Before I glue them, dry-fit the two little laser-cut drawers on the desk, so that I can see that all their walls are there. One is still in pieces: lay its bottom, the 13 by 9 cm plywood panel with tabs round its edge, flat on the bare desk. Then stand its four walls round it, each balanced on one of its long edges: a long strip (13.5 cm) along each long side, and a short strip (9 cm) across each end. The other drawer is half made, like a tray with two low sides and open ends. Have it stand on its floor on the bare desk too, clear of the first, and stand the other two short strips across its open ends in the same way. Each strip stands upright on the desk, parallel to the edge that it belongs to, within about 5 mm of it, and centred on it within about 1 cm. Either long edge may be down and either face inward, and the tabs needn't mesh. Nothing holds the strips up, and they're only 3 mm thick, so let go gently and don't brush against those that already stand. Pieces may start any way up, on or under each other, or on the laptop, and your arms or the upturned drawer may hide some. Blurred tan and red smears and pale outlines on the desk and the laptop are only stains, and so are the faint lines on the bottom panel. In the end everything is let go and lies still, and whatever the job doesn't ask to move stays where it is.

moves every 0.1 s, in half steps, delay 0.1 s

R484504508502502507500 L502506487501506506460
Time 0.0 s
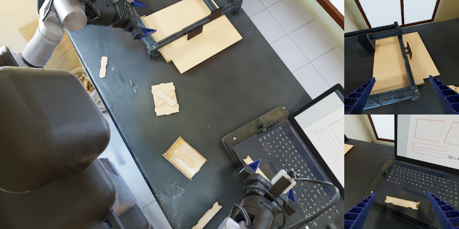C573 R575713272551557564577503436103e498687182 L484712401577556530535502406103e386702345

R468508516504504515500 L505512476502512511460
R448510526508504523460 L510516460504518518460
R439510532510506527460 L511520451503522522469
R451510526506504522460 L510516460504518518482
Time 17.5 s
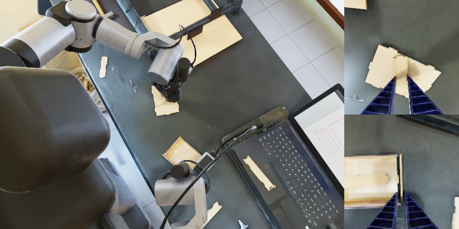C573 R521759272523594525574500433016e507689193 L494760346500600500564500423023e437675368

L498502499499500502495
L498502499500500500506
R500490500 L498496499
R500480500 L498490499
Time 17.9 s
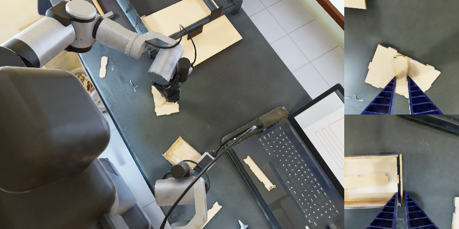C573 R520758271522594525574500433016e507689193 L494760345500600500564500423023e437674368

R502452504503498502500 L499476502497498498500
R502432504505498506500 L502464504493498492500
R505442506505500504500 L504470505493498492500
R500452523507500508500 L503476502492496491500
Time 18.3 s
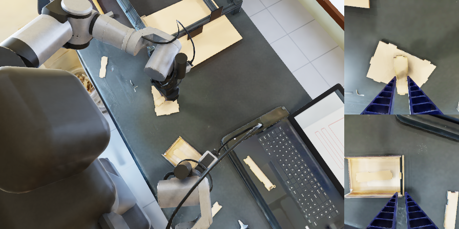C573 R520749272519595527575504434016e510686193 L494756345503600497565496424023e434673370

R490448540510498517500 L503474500488496486500
R495444546512498517500e539476521 L503474502488496486500
R493456552512498517500e536480529 L503474500488496486500
R489464559511498518500 L506472499486494485500
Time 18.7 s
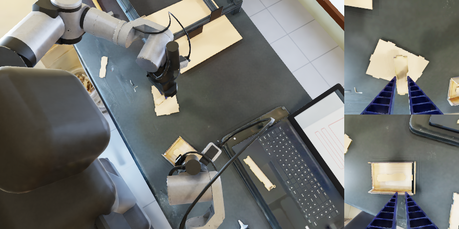C573 R517740279507594533575517436016e515684197 L494751344511599489566484426023e427672373

R485470564511498518500 L504474501486494485500
R487472565510498517500 L506474499488496486500
R484472565510498520500 L505474496488496486500
R485472564511498518500e521496543 L507474498488494486500e464508505
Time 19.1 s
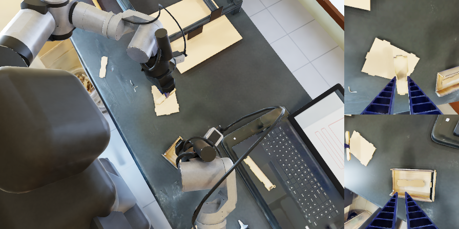C573 R513734292493592539573532440016e519684205 L495746343522595479566470431023e420672376

R485472564511498518500e519494542 L507474498488494486500e463510503
R484474565510496520500 L509474494486494485500
R483474562510496520500 L508476496486496485500
R485474564508498519500 L506476495488496486500
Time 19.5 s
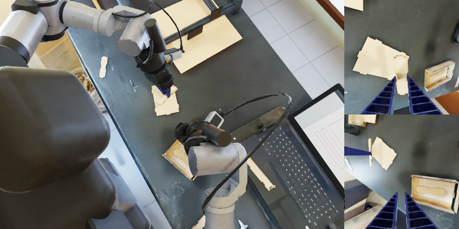C573 R509728304478586545569546445016e522685214 L497742341532590471564457437023e413673377

R483474567510498520500 L506476495488494486500
R482476564511498518500 L508476493488496486500
R485484556510500517500 L508478496488496486500
R486490549508500513500 L508478496490496487500
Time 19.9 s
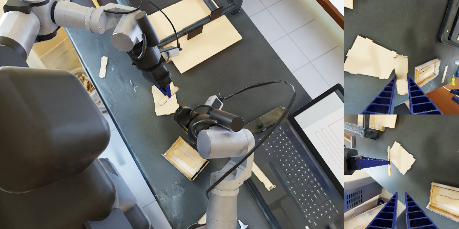C573 R505724317466579551563559450016e522686224 L498738339541583464561445443023e407673377

R487496540506500512500 L505482496490496490500
R488496533504498511500 L506484499492496491500
R494498518502500507500 L503490502496498495500
R495504514502500504500 L504490501496498495500
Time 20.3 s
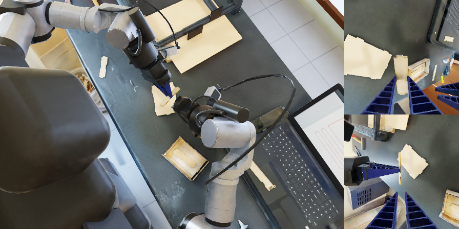C573 R502723324459574553559566453016e521687230 L499735338548578459559437449023e403674376

R493510512504500505500 L506486499495498494500
R492512511504500505500 L503488500495498494500
R494510508 L503488500496498495500
R495510506502500504500 L503490500496498495500
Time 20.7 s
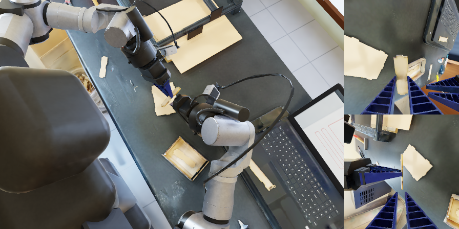C573 R500724327457572554557568454016e520688231 L500733337551574457557433452023e401675376

R495510506 L504490501496498495500
R495510506501502506500 L503490502496498495500
R495506506 L503490502
R498504503 L502494504
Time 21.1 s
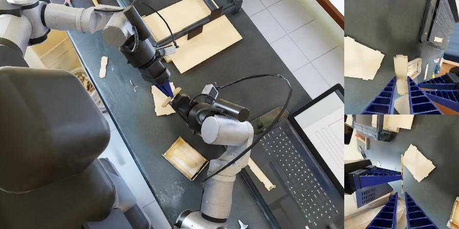C573 R499726328455570555555570455016e519689231 L500732336554571455555430455023e399676375

L502496504
L502496504
L502496504
L502496504
L500498503
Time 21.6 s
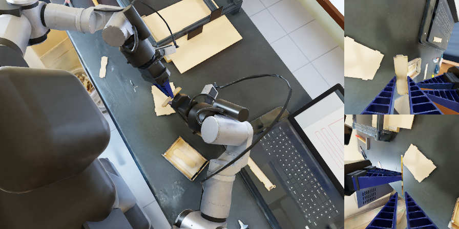C573 R499726329455570555555571455016e519689232 L500731336554571455555430455023e399676375

hold
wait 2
R491512508
R482522517500500503500
R481524516
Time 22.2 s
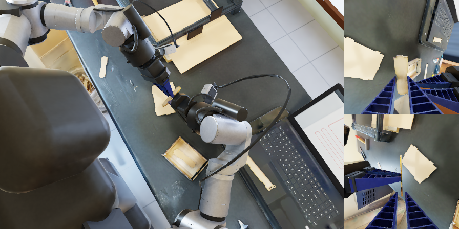C573 R498727330455570555554571455016e518690232 L500731337554571455555430455023e399675376

R486520515
R494512508
R498504503
R500500500501498498495
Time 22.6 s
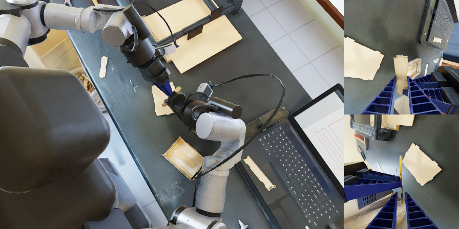C573 R496731332454570555553571455016e516691234 L500731337554571455555430455023e399675376

R500498500501498498495
R500498500500500500494
R500498500500500500495
R500498500500500500495
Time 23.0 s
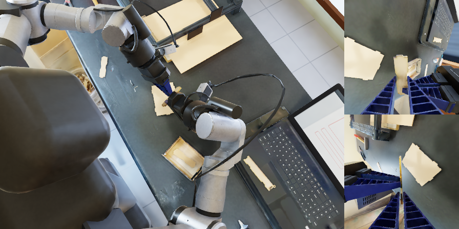C573 R496731332454570555554571455007e516691234 L500731337554571455555430455023e399675376

R500498500500500500495
hold
hold
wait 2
R500498500500500500506 L500500500498500499518
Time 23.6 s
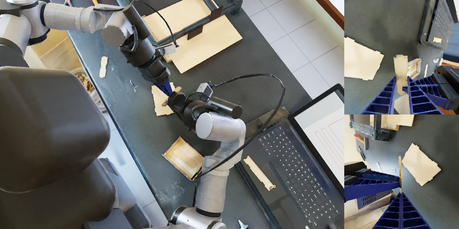C573 R496731332454570555554571455002e516691234 L501731337554571455555430455023e399675376

L500500500498500499518
L502500501500498500512
hold
hold
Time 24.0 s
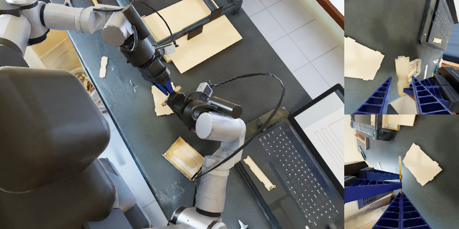C573 R495730332454569555554571455002e516691234 L500731337555571455555429455040e399676375

hold
hold
L487484510
L476470519
